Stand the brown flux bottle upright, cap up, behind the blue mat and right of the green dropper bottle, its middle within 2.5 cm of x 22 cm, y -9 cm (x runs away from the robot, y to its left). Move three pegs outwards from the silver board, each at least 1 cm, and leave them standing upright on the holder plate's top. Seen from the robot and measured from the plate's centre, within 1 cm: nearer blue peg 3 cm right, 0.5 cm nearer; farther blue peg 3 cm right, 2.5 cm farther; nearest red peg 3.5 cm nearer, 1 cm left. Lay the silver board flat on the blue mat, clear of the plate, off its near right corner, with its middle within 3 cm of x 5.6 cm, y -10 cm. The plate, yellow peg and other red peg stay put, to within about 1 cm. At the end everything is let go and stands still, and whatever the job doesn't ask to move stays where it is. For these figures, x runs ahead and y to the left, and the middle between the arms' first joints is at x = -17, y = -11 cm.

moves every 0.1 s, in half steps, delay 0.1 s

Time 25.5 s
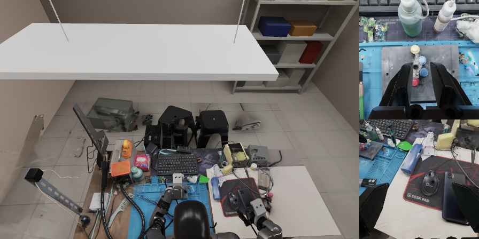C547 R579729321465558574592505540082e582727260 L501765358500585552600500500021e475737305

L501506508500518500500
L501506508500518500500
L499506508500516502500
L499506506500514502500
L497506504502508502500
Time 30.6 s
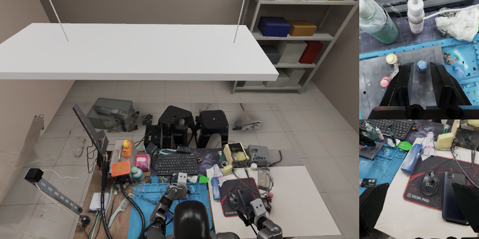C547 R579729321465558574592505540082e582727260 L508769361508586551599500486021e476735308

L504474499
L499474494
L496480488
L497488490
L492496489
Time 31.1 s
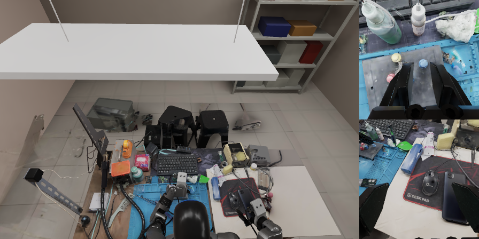C547 R579729321465558574592505540082e582727260 L506765359507585552599500486021e476735308

L492498489
L490498487
L490498487
L492498489
L492498489
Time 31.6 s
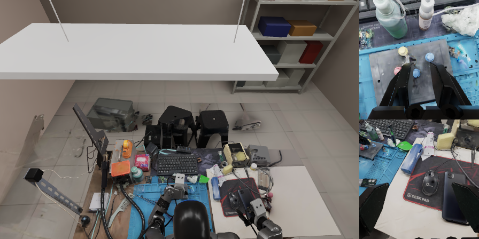C547 R579729321465558574592505540082e582727260 L504766357507585552599500486021e474737306

L495498491
L495498491
L495498493
L495500493
L497500492e505508491
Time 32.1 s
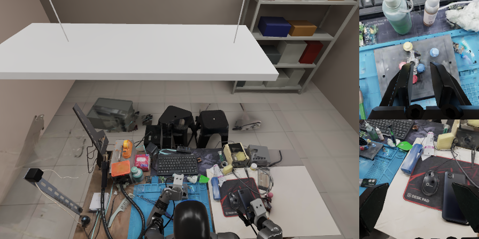C547 R579729321465558574592505539082e582727260 L502766356507585552599500486021e473738305

L501502494e507506493
L502504498
L500506500
L500508500
L500508500
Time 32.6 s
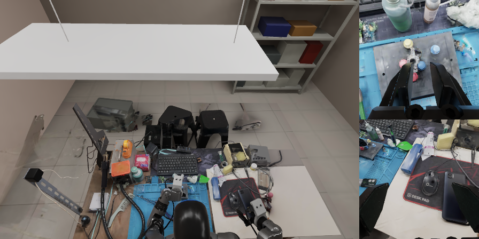C547 R579729321465558574592505539082e582727260 L502766355508585552599499486021e473739304

L502508498
L502510498
L502512498
L500510500
L500510498
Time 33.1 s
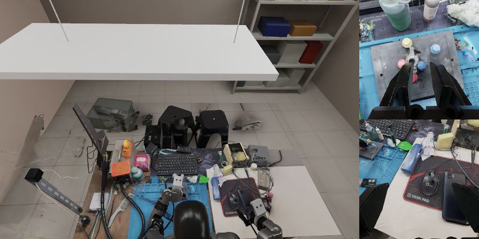C547 R579729321465558574592505539082e582727260 L502768355508585552599499486021e473739303

L500506498
L500504498
hold
hold
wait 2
L502502500500500502479
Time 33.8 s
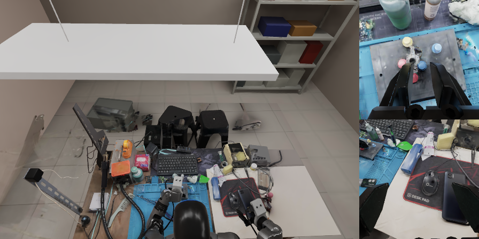C547 R579729321465558574592505539082e582727260 L502768355508585552599499486021e472739303

L502500500500500502479
L502500500500500500492
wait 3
L508498497
L514494496
L523494493
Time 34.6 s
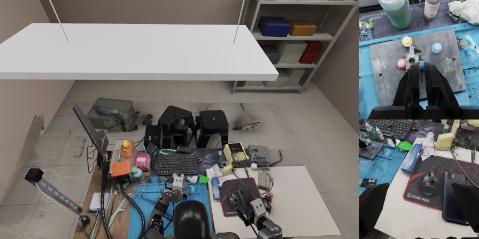C547 R579729321465558574592505539082e582727260 L502768355507585552599500486005e473739303

L531494492
L537494491
L524494495
L518496496
L516496498
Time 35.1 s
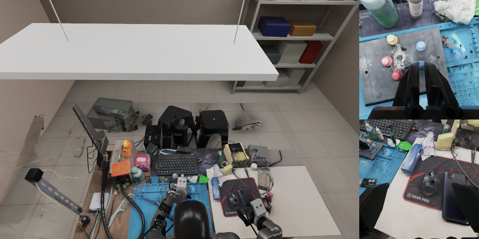C547 R579729321465558574592505539082e582727260 L507768353507585552599500486005e477740303

L514500498
L508502499
L502502502
L502504500
L500502500500500502517
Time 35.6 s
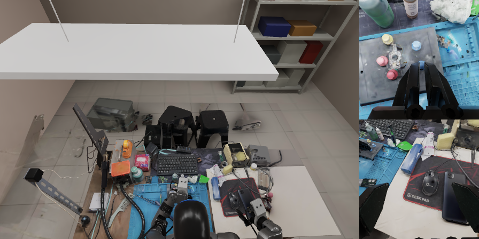C547 R579729321465558574592505539082e582727260 L509768353508585552599499486005e478740303

L500502500500500502517
L500502500500500500512
hold
hold
hold
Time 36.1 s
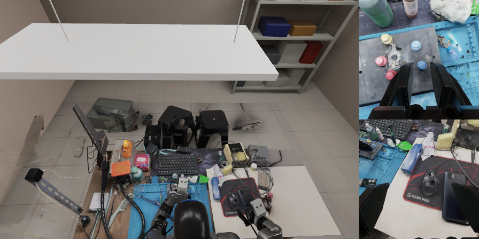C547 R579729321465558574592505539082e582727260 L509768353508585552599499486021e478740303

hold
L500488500
L500476500
L492476497
L487480496
L487488496
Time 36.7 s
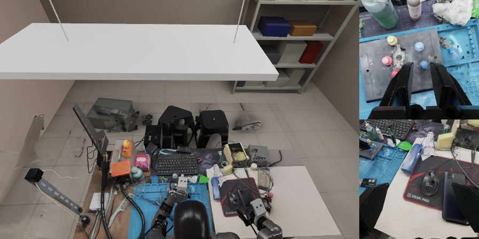C547 R579729321465558574592505539082e582727260 L507766353507585552599500487021e477740303

L485494496
L483498496
L479500497
L483498496
L487498496
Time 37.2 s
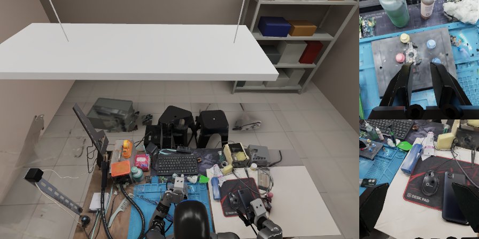C547 R579729321465558574592505539082e582727260 L502766353506585552599501487021e474740302

L487498496
L487498496
L490498497
L492498497
L492498497
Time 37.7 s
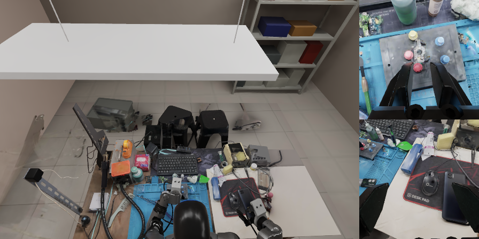C547 R579729321465558574592505539082e582727260 L499766352506585552599501487021e472740301

L494498497
L494498497
L498498498e484494502
L500502498e484496502
L504504499
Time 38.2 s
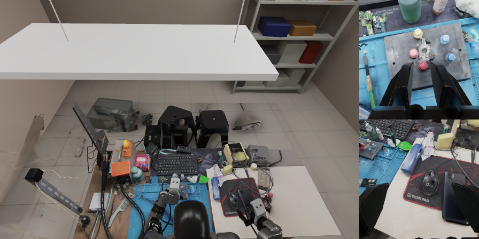C547 R579729321465558574592505539082e582727260 L497766352506585552599501487021e470740300

L508504499
L500506502
L498506500
L498506500
L498508500
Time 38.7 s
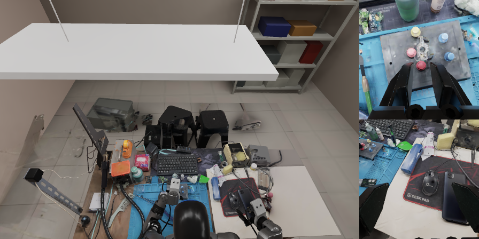C547 R579729321465558574592505539082e582727260 L498767351508585552599499486021e469740300

L498508502
L498508500
L496508501
L498504500
hold
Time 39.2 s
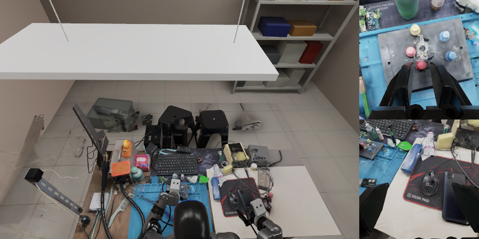C547 R579729321465558574592505539082e582727260 L498769351508585552599499486021e469740300

hold
hold
L498500500500500500479
L498500500500500500479
L498500500500500500492
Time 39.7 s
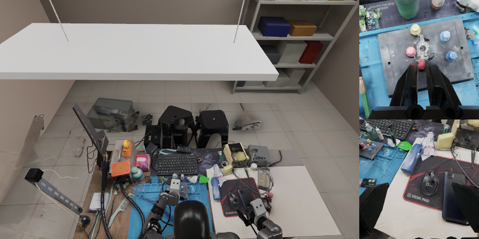C547 R579729321465558574592505539082e582727260 L498769351508585552599499486006e469740300

L498500500500500500495
L498500500500500500495
L498500500500500500495
L497498496
L499494490
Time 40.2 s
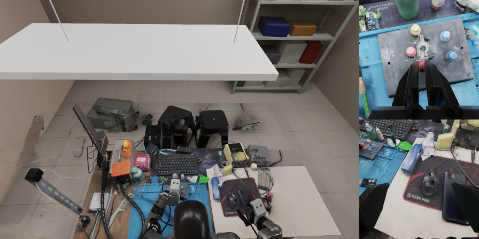C547 R579729321465558574592505539082e582727260 L498769351508585552599499486006e468740299

L501494480
L506492471
L507492475
L508492481
L508494485
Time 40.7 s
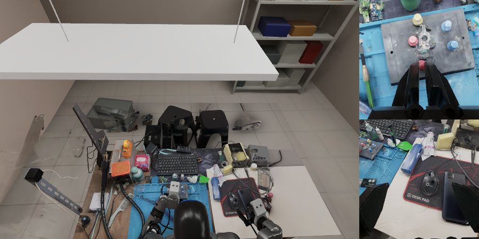C547 R579729321465558574592505539082e582727260 L497768347507585552599500486006e468742297

L507498489
L507500495
L508502497
L506504497
L506504497500500500518e492496501
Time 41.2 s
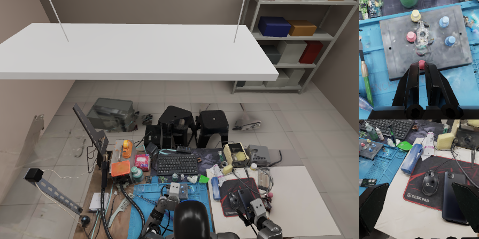C547 R579729321465558574592505539082e582727260 L497768346508585552599500486006e468742296

L506502499500500500518e492496503
L506500499500502500514
L508496499
L506496499
L506496499
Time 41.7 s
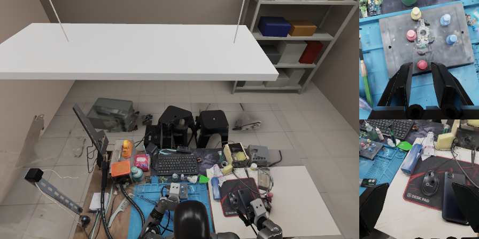C547 R579729321465558574592505539082e582727260 L497769346507585552599501486023e467742296

L506498499
L504486499
L504476499
L505476507500498498500
L506486513
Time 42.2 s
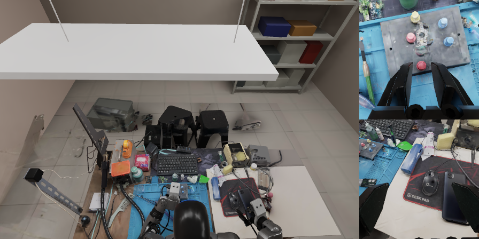C547 R579729321465558574592505539082e582727260 L497766346507585552599501486023e467741297

L506496517498494498500
L502502518498494498500
L502504518
L502502518500496500500
L502502518500494500500
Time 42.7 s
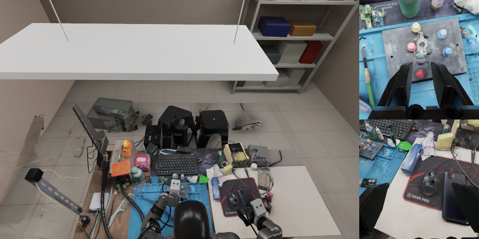C547 R579729321465558574592505539082e582727260 L498765350506585552599500489023e467739301

L502500516
L502502514e497492510
L500500514502496500500
L499504508
L501506504502494500500
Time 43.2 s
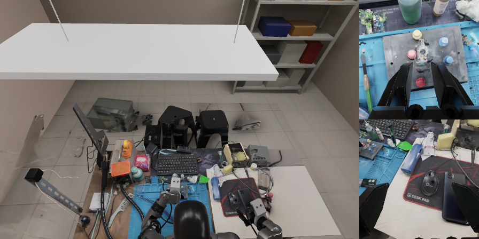C547 R579729321465558574592505539082e582727260 L498766352505585552600500491023e467738302

L500508502
L500510502500494500500
L500510502
L500508502
L500508500500496500500
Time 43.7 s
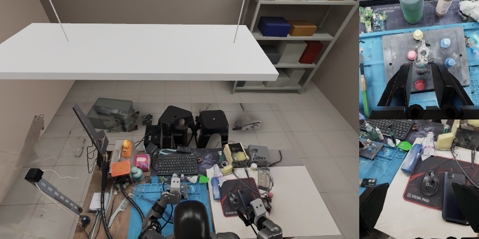C547 R579729321465558574592505539082e582727260 L498767353503585552600500494023e467738302

L500508500
L500510500
L500510502500496500500
L500510500
L500508500
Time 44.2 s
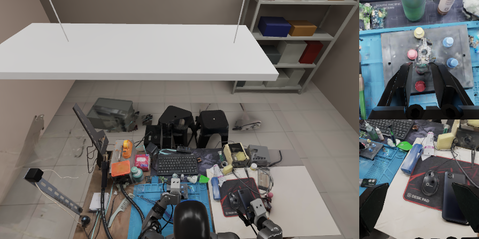C547 R579729321465558574592505539082e582727260 L498769353502585552600500496023e468739301

L502506500
hold
hold
hold
hold
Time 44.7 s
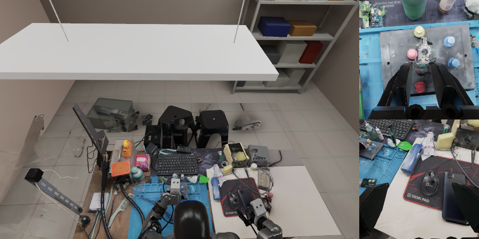C547 R579729321465558574592505539082e582727260 L498770353502585552600500497023e468739301

L502502502
L506504503
L504506503
L503508504
L501506504
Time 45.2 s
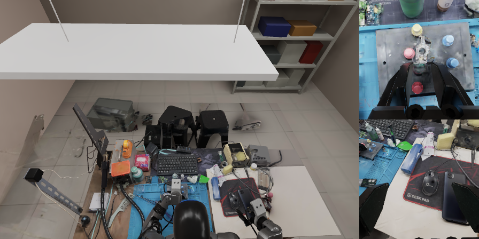C547 R579729321465558574592505539082e582727260 L499771353502585552600499497023e469739301

L501504504
L504504501
L508506499
L510506499
L512506496
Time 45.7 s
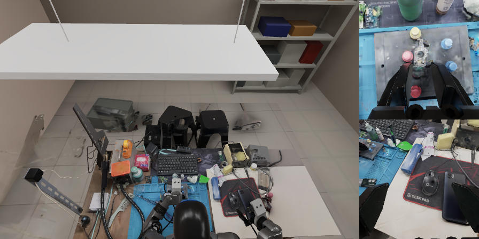C547 R579729321465558574592505539082e582727260 L500771354502585553600500498023e469739301

L508506501
L503508504
L500508502
L500506498
L497506496498500502494
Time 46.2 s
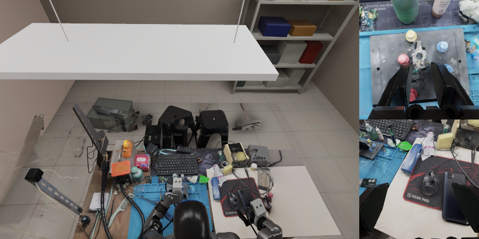C547 R579729321465558574592505539082e582727260 L501771355502585553600499497023e470739302

L497506496498500502494
L497506496498500502489
L496506497496500503490
L494506497496500503492
L494506497496500503492
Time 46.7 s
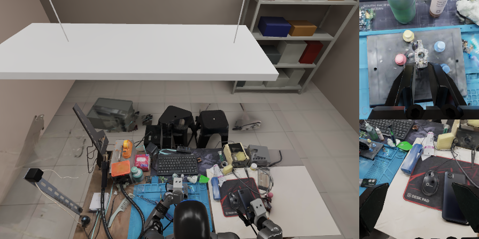C547 R579729321465558574592505539082e582727260 L502771355503585553600498497015e470739302

L494506497498500502495
L494506497498500502504
L493494495
L493482495
L496466497498516502500
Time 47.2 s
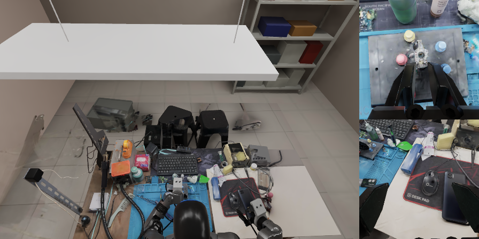C547 R579729321465558574592505539082e582727260 L501771354501585553600501497015e470738303

L504452501500532498500
L506462503502528498500
L508480499499516496500
L508490499499506496500
L506492501
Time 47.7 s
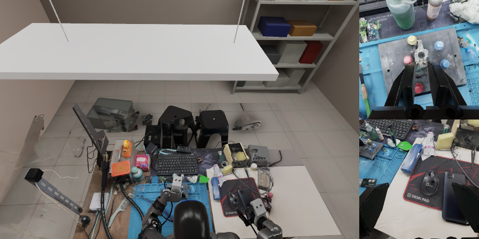C547 R579729321465558574592505539082e582727260 L501766354507586551599501484015e468736305

L504492503
L503492504
L503492504
L503492504
L503492504
L503492504
L503492504
L504492503
L502494502
hold
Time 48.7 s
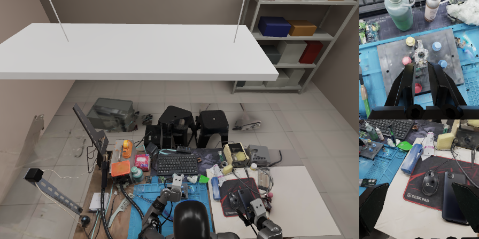C547 R579729321465558574592505539082e582727260 L501765354509585551599500483015e468736305

hold
hold
L505498489500508500500
L509496479500518500500
L512496468500524500500
L512498470500520500500
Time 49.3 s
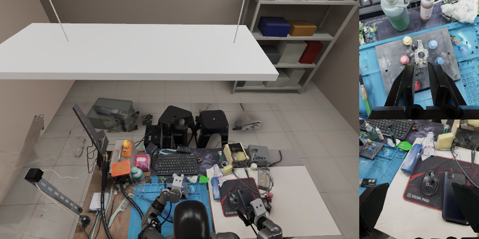C547 R579729321465558574592505539082e582727260 L502764351514585551597500474015e466736304

L514500470500520500500
L512502468498520500500
L511502464498522500500
L513502464498522500500
L515504464498522500500
